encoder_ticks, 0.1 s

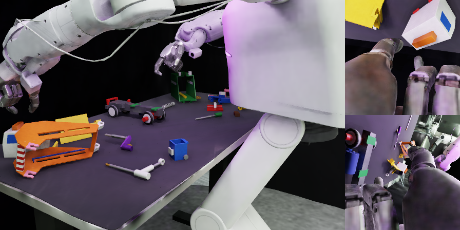R joints 91 -43 -13 71 -48 33 4, 483 -111 182, -49 69 -54, -82 -14 56, 64, tips -47 -58 203, -44 -132 202, -18 -75 99, 1 -78 91, 19 -87 80. L joints 84 -58 -4 56 -77 17 -9, 584 450 123, 12 -26 -96, 81 58 -6, 32, tips -44 76 197, -42 115 198, -17 75 101, 3 76 93, 21 82 84. Camera -227 922 338, 54 -80 -26, -83 -56 0
3087,1556,1895,2852,1507,2428,2097,64,-47,-58,203,-44,-132,202,-18,-75,99,1,-78,91,19,-87,80,3005,1388,2003,2683,1172,2236,1943,32,-44,76,197,-42,115,198,-17,75,101,3,76,93,21,82,84

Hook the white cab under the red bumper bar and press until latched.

3087,1556,1895,2852,1507,2428,2097,66,-47,-58,203,-44,-131,201,-18,-75,99,1,-78,91,19,-87,80,3002,1391,2002,2672,1165,2223,1954,34,-44,76,197,-42,115,198,-17,75,101,3,76,93,21,82,84
